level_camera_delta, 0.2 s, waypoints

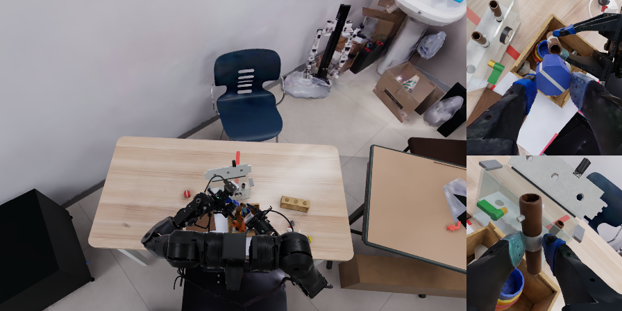R 61 1171 428, -55 18 82, 69 -46 56, 16. L 5 1094 410, 52 80 30, 63 -13 -76, 29. Camera 1324, 1 86 50, 100 -1 0

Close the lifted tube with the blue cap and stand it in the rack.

R500500500500500500486 L510498502502501500486
